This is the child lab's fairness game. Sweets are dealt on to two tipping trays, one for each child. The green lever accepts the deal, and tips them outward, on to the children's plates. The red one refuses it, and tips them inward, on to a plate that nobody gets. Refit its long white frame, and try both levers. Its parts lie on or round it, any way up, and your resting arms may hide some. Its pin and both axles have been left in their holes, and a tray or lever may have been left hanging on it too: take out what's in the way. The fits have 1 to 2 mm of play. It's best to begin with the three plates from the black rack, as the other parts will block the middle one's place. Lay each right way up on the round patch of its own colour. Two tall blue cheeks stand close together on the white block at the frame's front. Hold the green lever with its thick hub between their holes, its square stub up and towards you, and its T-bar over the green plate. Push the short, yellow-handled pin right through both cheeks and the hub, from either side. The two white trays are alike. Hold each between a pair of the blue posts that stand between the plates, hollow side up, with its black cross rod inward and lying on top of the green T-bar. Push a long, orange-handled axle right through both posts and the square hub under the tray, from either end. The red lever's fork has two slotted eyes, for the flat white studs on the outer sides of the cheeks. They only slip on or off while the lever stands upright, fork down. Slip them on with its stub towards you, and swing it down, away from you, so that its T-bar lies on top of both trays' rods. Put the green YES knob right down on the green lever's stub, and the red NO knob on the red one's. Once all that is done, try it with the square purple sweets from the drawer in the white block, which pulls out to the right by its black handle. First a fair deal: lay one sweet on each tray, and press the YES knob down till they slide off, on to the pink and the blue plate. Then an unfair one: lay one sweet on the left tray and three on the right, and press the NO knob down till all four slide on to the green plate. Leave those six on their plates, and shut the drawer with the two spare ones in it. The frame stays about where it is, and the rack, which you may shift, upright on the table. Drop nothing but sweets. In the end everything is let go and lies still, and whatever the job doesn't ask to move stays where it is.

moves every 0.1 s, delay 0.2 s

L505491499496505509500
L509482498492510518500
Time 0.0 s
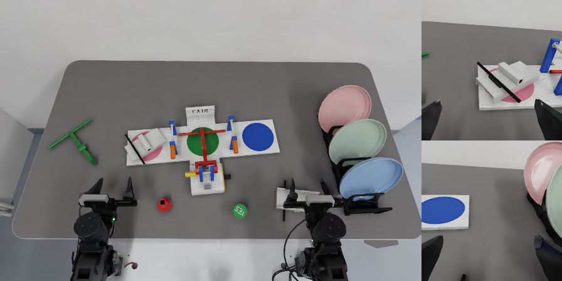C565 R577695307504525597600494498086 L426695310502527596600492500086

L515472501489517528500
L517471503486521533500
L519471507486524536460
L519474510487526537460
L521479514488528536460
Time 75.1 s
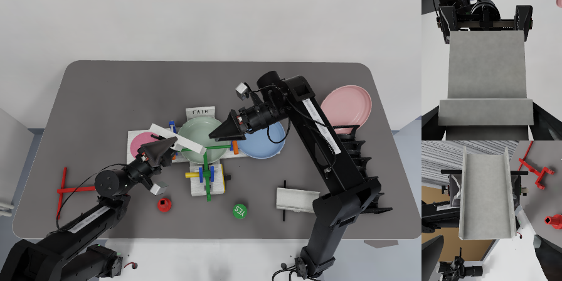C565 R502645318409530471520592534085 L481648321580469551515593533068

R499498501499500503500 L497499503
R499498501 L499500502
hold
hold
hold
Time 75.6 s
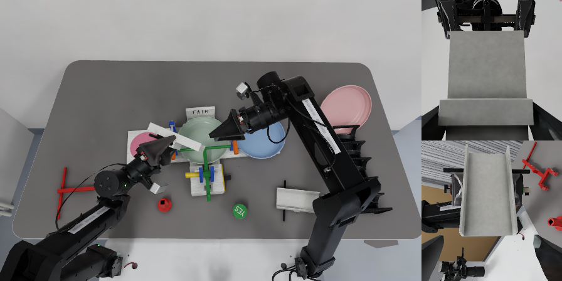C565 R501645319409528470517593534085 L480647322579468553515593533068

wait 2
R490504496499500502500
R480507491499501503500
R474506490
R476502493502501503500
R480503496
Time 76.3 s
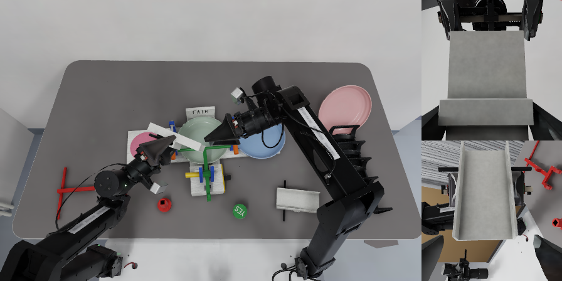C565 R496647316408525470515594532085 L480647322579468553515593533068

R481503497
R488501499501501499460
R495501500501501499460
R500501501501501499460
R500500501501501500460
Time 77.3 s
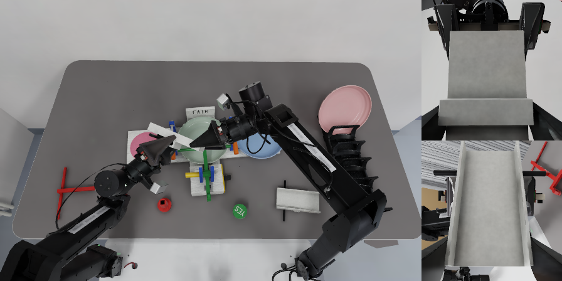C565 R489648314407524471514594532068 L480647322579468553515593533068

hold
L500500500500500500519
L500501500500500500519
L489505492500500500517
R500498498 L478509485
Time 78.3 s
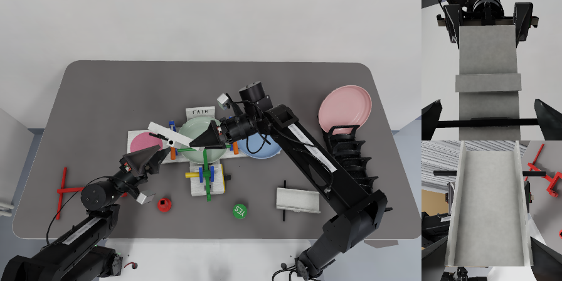C565 R489649314407524472515593532068 L470651316578468554515593534085

hold
hold
hold
R508508508508500500490
R516516517515501500490
R529529530526501498490 L504504501490501496500
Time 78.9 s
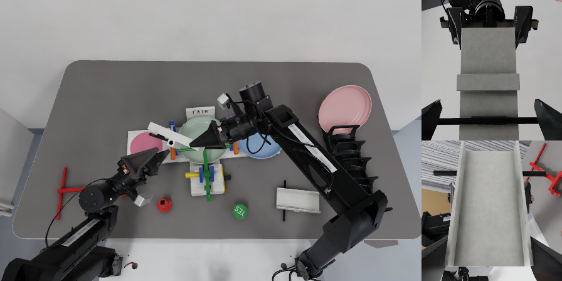C565 R490649314407524472514593535068 L470651315578468553515593534085

R537538539535501497490 L509508502481501492500
R542544543540497495490 L514514505469499487500
R543544544541494494490 L516518508461498485500
R544545542540490493490 L517520510458496484500
R545543541539488492490 L518523510456495485500
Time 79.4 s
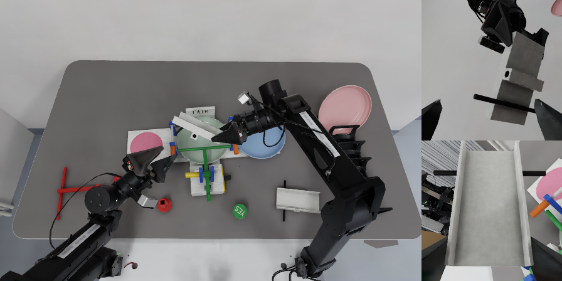C565 R507665332409538486516565574068 L476654315576475560528596503085

R545543541536485491490 L518524509456492486500
R544543540534483491490 L518523508457490487500
R540540534529482492490 L519524507457488488460
R536536528525482493490 L520525507458486489460
R522530514514488496490 L521527506459482491460
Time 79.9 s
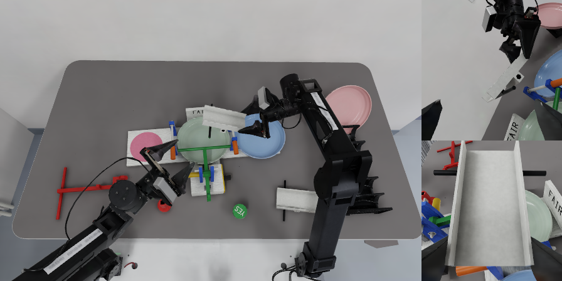C565 R528684352416554495502513599068 L486663319567507574549571449072

R511528503505493498490 L522527506460480492478
R502517498500497499490 L523527506462476495490
R501510497 L524529505464472497500
R501505497 L526531504469467501500
R500504496497500499490 L526533505473464504500
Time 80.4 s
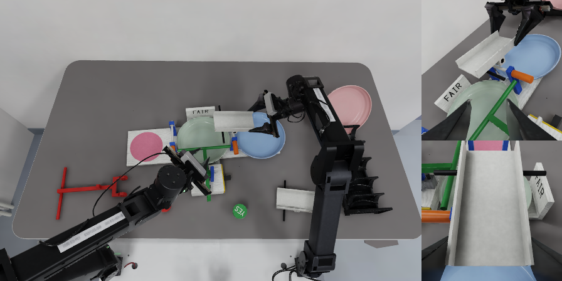C565 R534693357419558494491497600068 L499674322545549575573528438030

R500504496497500499490 L529536505483461508500
R501504496497500499490 L530537506492459512500
R500503497497500500490 L532538506507463514500
R500503497 L530535507518467514500
R500502498 L522525506522479511500
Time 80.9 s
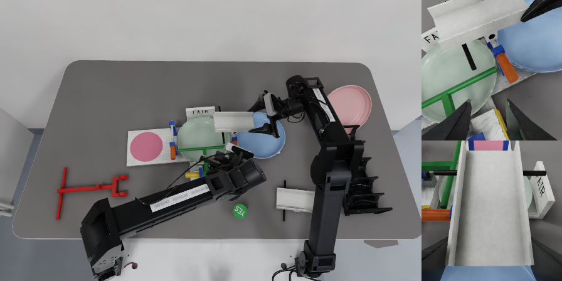C565 R534693356419558494491499600068 L518690325494568573594528481030

L513516505521488508500
L504503505514495505500
L499499503507498503500
L497498501502500503500
L498499501
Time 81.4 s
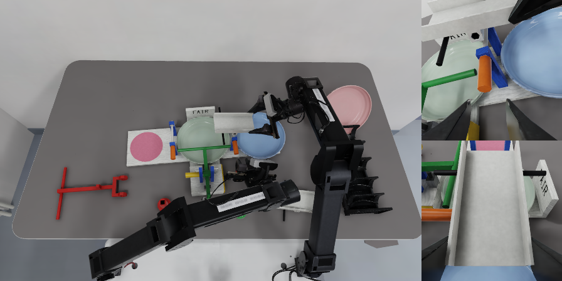C565 R534694356419558493491500600068 L526698326474548583593537508030

L498499501
L498499501
hold
hold
hold
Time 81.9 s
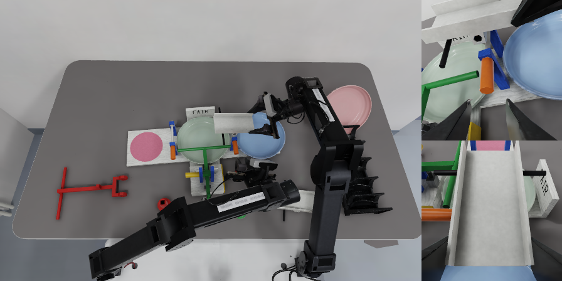C565 R534694356419558493491500600068 L525698326473547584592538508030

hold
hold
R500502500
R500505500499500500490
R500503500 L497505509
L494509518
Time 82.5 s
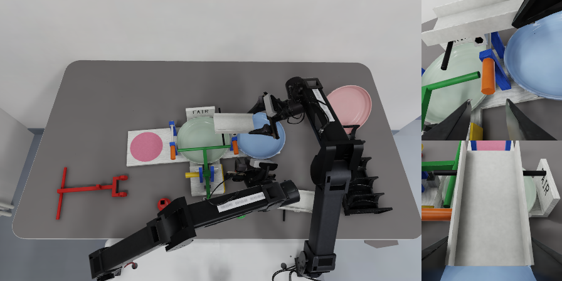C565 R534695356419558492491501600068 L525698327473547584592539508030

L494509522
L496504522501499498500
L499503517
L499504515
L499504510501501498470
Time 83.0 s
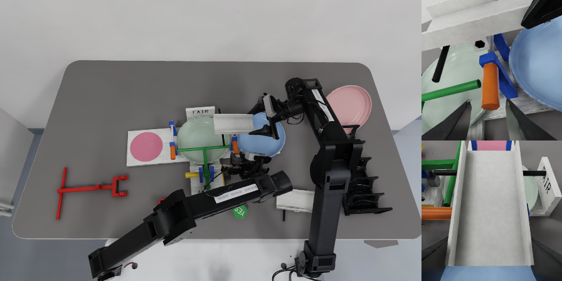C565 R534695356419558492491501600068 L522703335471546584591541509030

L501500505501501498470
L504495501501500497484
L504494501500500497485
L504495501501500497485
L503496501
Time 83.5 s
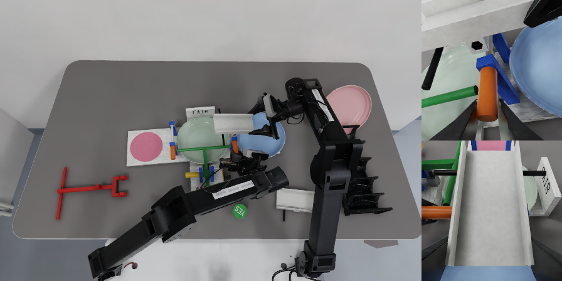C565 R534695356419558492491501600068 L521705337471546584590542508016

L504496490
L505496479
L505496467
L505497463
L504497462
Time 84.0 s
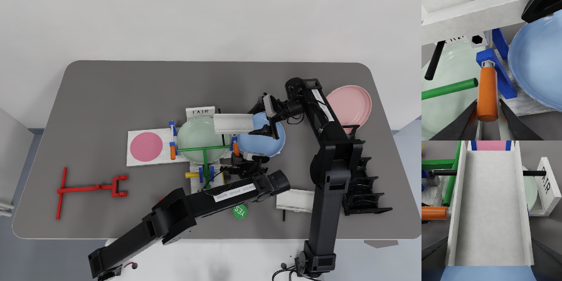C565 R534695356419558492491501600068 L522705331472546584591540509016

L503498464
L502500468
L500502472
L498503483
L496503492
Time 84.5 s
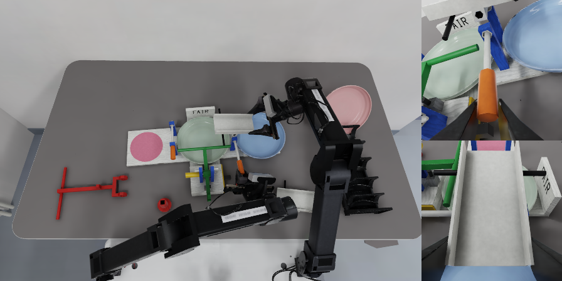C565 R534695356419558492491501600068 L525703316473546585592538509016

L495504499
L495504499498499503490
L495503499498499503490
L495504499498499503490
L496504500
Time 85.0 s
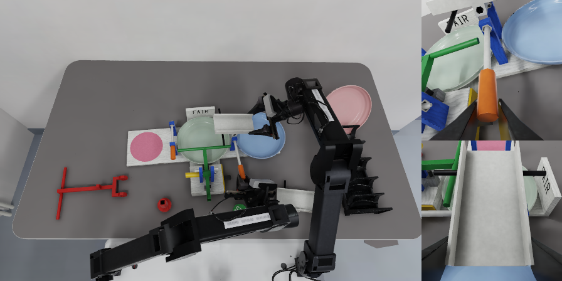C565 R534695356419558492491501600068 L525703314473545585592538509016

L496503499
L497503500
L498503500
L498502499
L499502499
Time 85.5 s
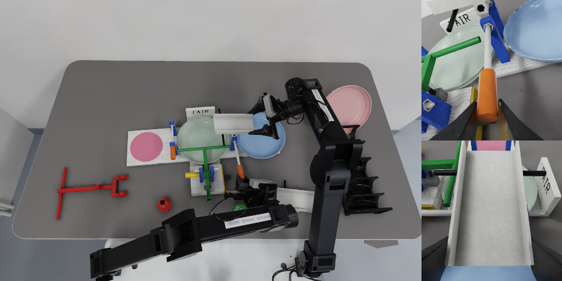C565 R534695356419558492491501600068 L524703314472545585591540509016

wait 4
R500501501
R500503501
R500508501
R500513500
R500517500
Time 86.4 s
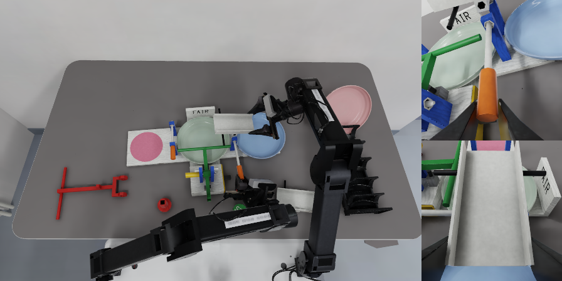C565 R534696356419558493491501600068 L524704314472546584591540509016

R500519501
R500513501
R500508501
R500504501
R501503500
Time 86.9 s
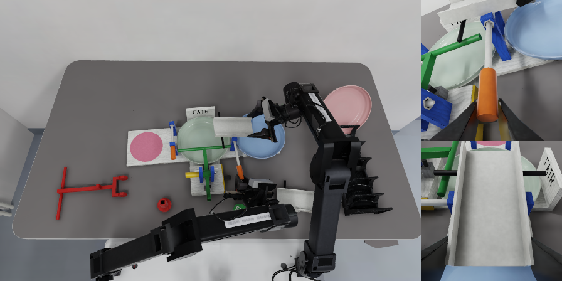C565 R534701356419558493491500600068 L524704314472546584591540509016

R501503500
R500503500
R500502500
hold
hold
hold
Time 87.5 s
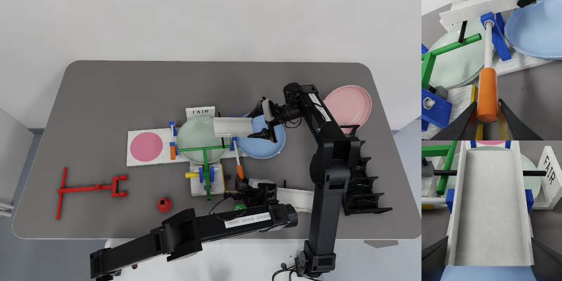C565 R534702356419558492491501600068 L524704314472546584591540509016

hold
L500500503
L499500506
L500500508
L500499508
L501497505
L501496501
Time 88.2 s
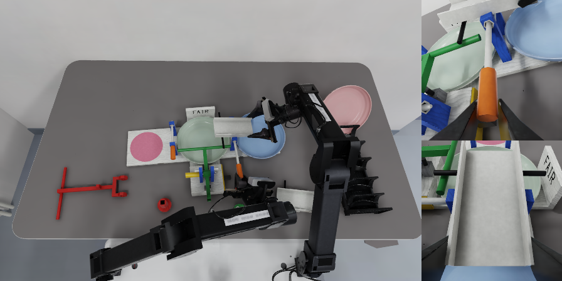C565 R534702356419558492491501600068 L523705316471546584591540509016

L501496499
L501496499
L501496500
L501496500
L501496500
L501497500
L501497500
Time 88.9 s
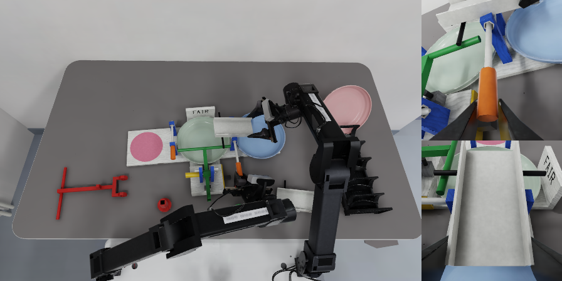C565 R534702356419558492491501600068 L523705317471547583591540509016

L501497500
L501497500
L501498500
L501498501
L501498501
L501498501
L500498501
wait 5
R500501500500500500508 L500499506
L499498511
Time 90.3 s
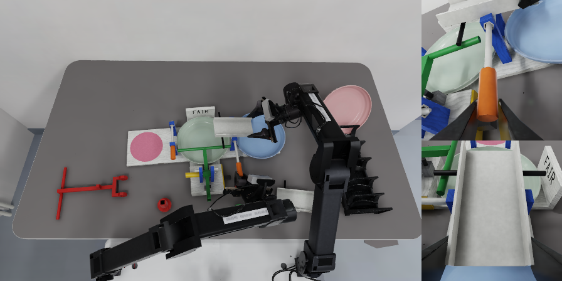C565 R534702356419558492491501600068 L523704317471547584591540509016

L498498520
L498498524
L497499527
L497499526
L498499521
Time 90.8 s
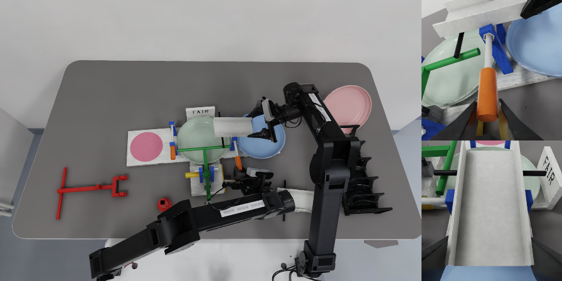C565 R534702356419558493491501600068 L523704324471546584591540509016

L499500518
L499500514
L500500514
L500500512500500497490
L501500510500499496490
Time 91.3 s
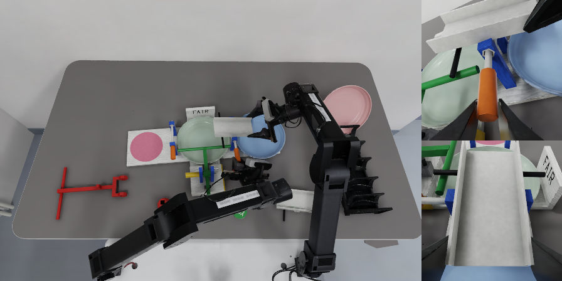C565 R534702356419558493492501600068 L522704330471545584590543508016

L501500506500499497490
L500499504
L500499504
L500499504
L501499503
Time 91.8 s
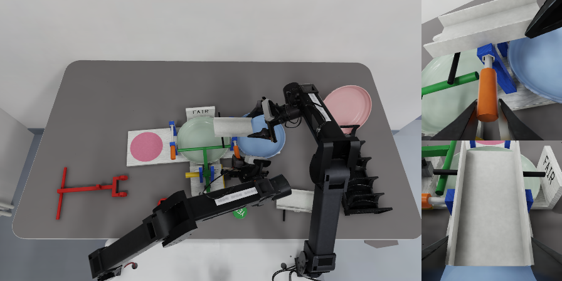C565 R534702356419558493492501600068 L522704332472545584591542508016

L501500503
L501500503
L501499503
L501499503
L501500503
L501499503
L501499503
L501500503
L501499503
L502499496
L502500489
L502500490
L501499492
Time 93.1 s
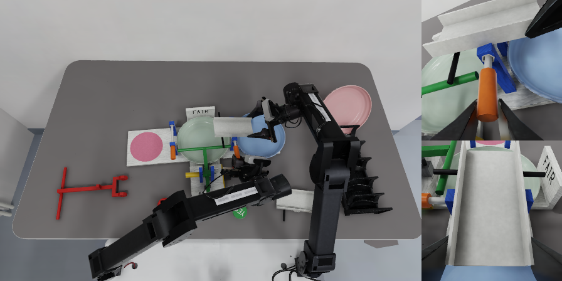C565 R534702356419558492491501600068 L522704331472546584591540509016

L500499493
L500499493
L500499493
L500499493
L500499493
L500499495
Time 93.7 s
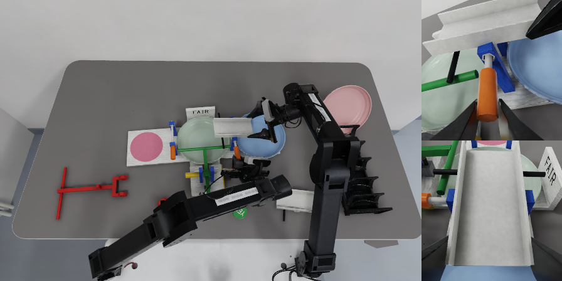C565 R534702356419558492491501600068 L522704331472546584592539510016

hold
hold
hold
L499501505
L498502509
L498502511
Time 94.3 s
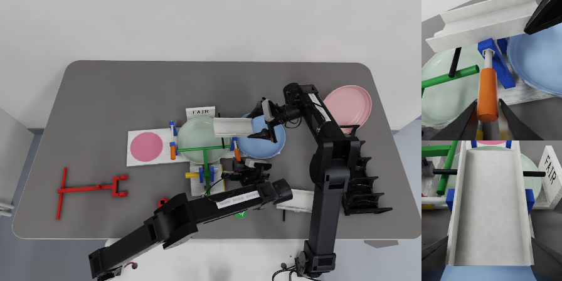C565 R534702356419558492491501600068 L522704329472545585591540509016

L498502512
L499502507
L499502504
L499502503
L499502503
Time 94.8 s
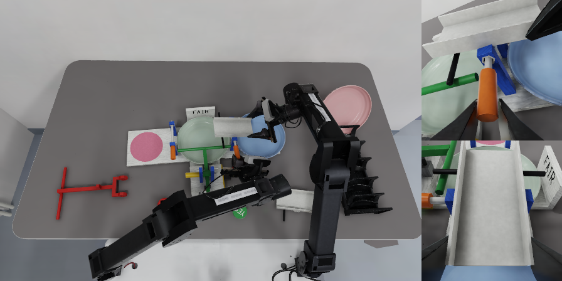C565 R534702356419558492491501600068 L522704332472545585591540509016

L499502503
L499502503
L500502502
L500501502
L500501502
L500501502
L500501502
L500501502
L500501502
L500501502
L500501502
L500501502
R500500500500500500518 L500501502499500499508
R500500500500500500518 L500501502
R500500500500500500512 L499502503
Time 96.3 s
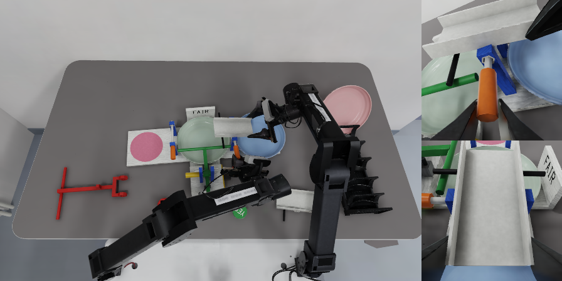C565 R534702356419558492491501600074 L522704332472545585591541508016

L499502503
L499501504
L499501506
L499501505
L499501505
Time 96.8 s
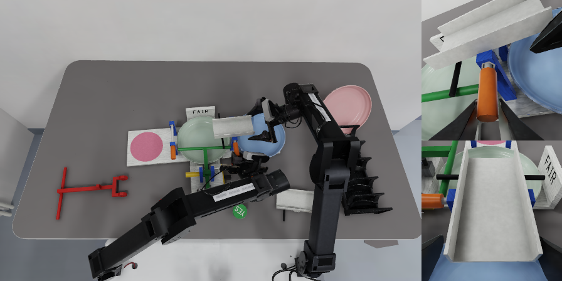C565 R534702356419558492491501600085 L521705336472546584592539509017

hold
hold
hold
hold
R510493501 L500500499500500500514
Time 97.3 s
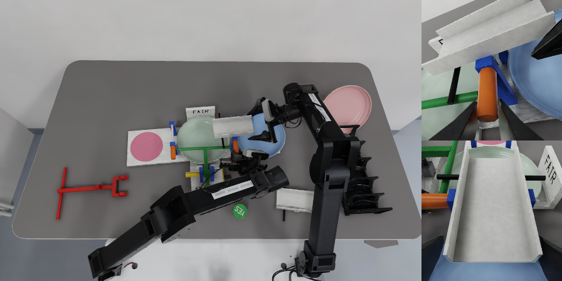C565 R534702356419558492491501600085 L521705337472546584591540508017

R520486503 L500500499500500500514
R525482503 L500501497499500500509
R525485501 L502503494
R513493499 L506497483
R504498498 L509490473
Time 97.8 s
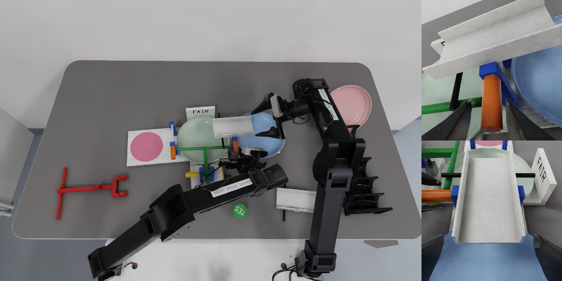C565 R542696357419558493492500600085 L521704338472545585591539510030

L510489468
L507492470
R510502502497505491500 L488494486496497502500
R521502504495511481500 L472493499493495501500
R533500507495521472500 L452487506488492498500
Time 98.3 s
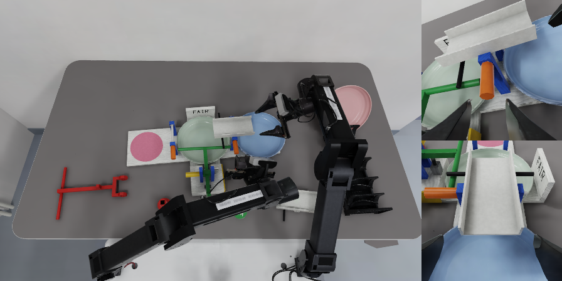C565 R544696357420560492492503600085 L524698327473546584592539508030

R540499509495528468500 L441481507486491495500
R543501512498535469460 L434482499484490494500
R542502512501539471460 L434486492483491493500
R539500513506542475462 L434492484482491493500
R538498516511543479482 L433494479483491492500
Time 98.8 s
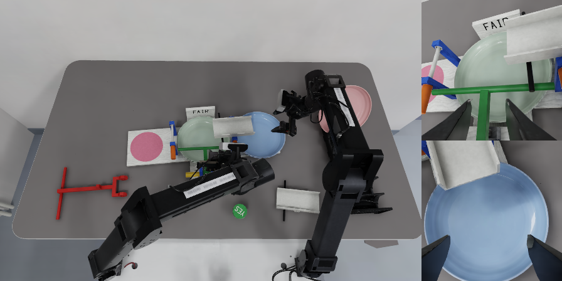C565 R560696358458590512535504594053 L497689329465564569593534515030

R538497516515544483493 L434499475483492491500
R538496516519544486500 L434502473484492490500
R536494516522544490500 L435505477485493489500
R535492517525544493500 L436506480486493488500
R534491517528543496500 L436506485489495487500
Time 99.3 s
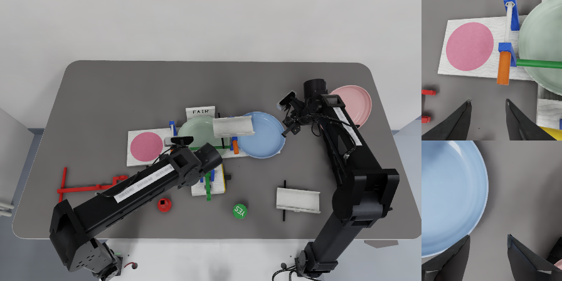C565 R577698361504591541581473552035 L463687319467583545594525522030

R534490515531542497500 L436506487491496486500
R533488514533541499500 L436506490495498485500
R532487514534539501500 L437505491498500485500
R526486512531531502500 L439503487506503488500
R521488510526525503500 L441502483513506491500
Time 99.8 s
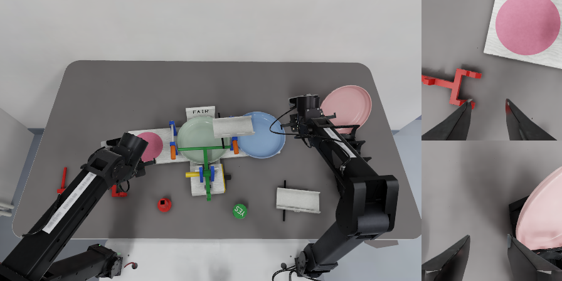C565 R591698364542569559590459484035 L429689313481593532594508532030

R512492507517514502500 L445500480519507498500
R506493504509507501500 L449498480523508504500
R502494503505503500500 L464496485520509508500
R502494502504502500500 L476494491515509510500
R502494502504502500500 L491494500509507506500
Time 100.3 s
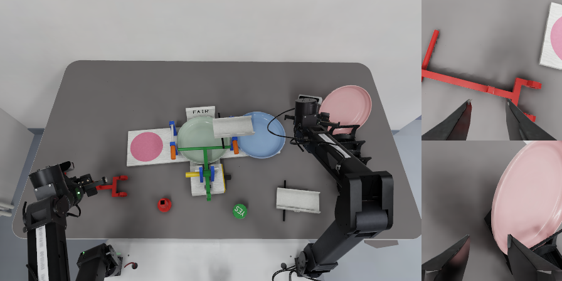C565 R596696366553558562585466459035 L401691302483582554595499532030

R502495503504502500500 L499495503505505503500
R502496502503502500500 L503496505504504500500
R501497501 L502497504503502500500
L503497504503502500500
L503497504503502500500
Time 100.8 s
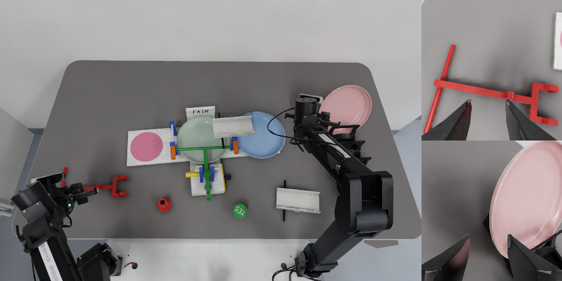C565 R596695367554556562584467456035 L398690301481578560596502528030

L502498503
L501499502
hold
hold
hold
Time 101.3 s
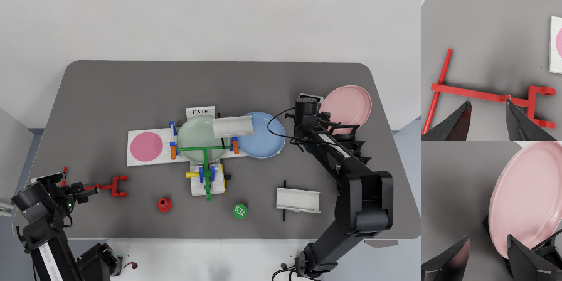C565 R596695367555556562584467456035 L399689302482576562596502526030

R507506508501499500500
R514513515
R517517519501498500500
R515514520
R511510519502497500500
R510509517
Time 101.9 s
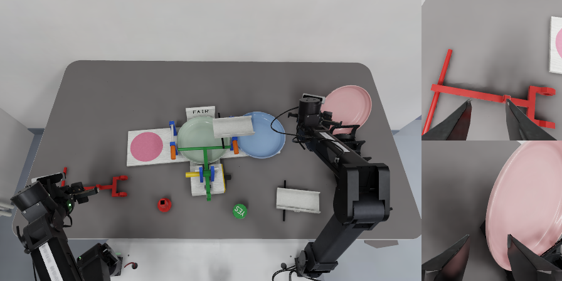C565 R602701372555555563584468456035 L399689302482576562597502526030

R506506510500498500465
R502502505500499500465
R500500503500499500479
R500501502
hold
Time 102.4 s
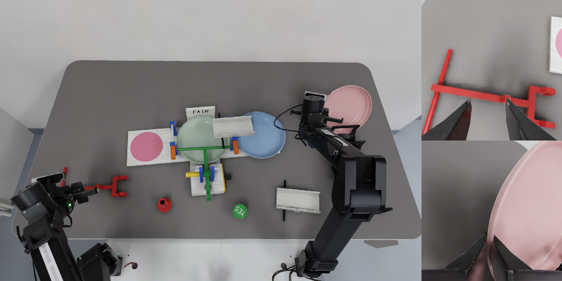C565 R604703376554554565584468456005 L399689302482576562597502526030

hold
R500492506
R500482510
R499473513
R499470513
R499470512
R499471511
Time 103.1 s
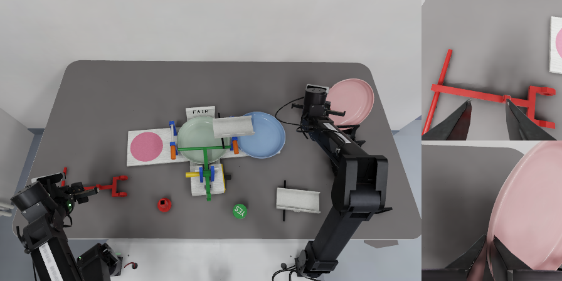C565 R604695381553554565585469457005 L399689302482576562597502526030

R499476509
R499480508
R499489504
R500496501
hold
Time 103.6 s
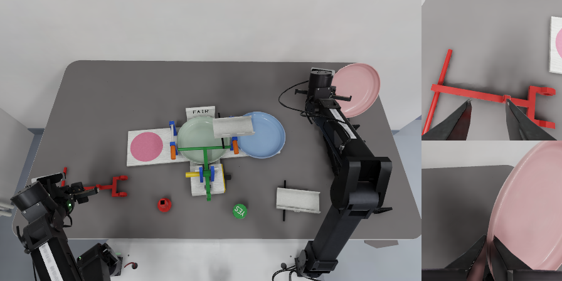C565 R604684386553554565585469457005 L399689302482576562597502526030

hold
R500497500
R500497500
R500498500
hold
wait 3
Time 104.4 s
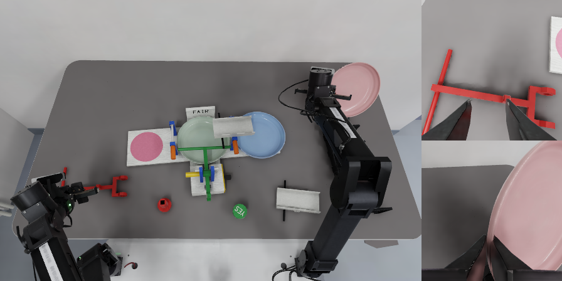C565 R604684386553555564585468457005 L399689302482576562597502526030

R488498496498495499496
R476498491496491497496
R455498483492483495496
R442500478489478494496
R434500475488475492496
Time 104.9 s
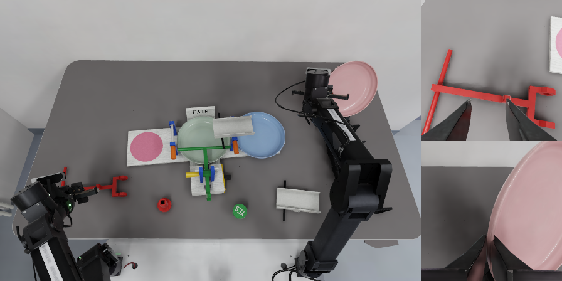C565 R596683383549555567587464466005 L399689302482576562597502526030

R433500474488474491496
R434501473488473491496
R434501472489473491496
R434501471489473490496
R434501471490473489496
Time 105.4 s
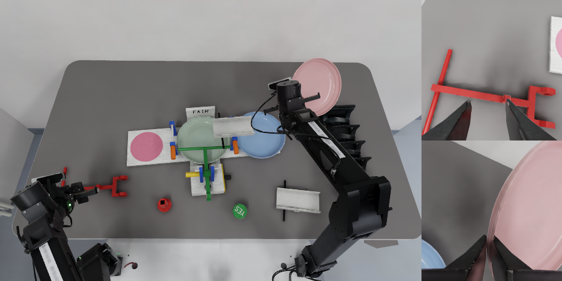C565 R565680372528562573586450510005 L399689302482576562597502526030

R435502471491473489496
R435501472492473489496
R435501473492473489496
R435501474493473490496
R435507473493472489496
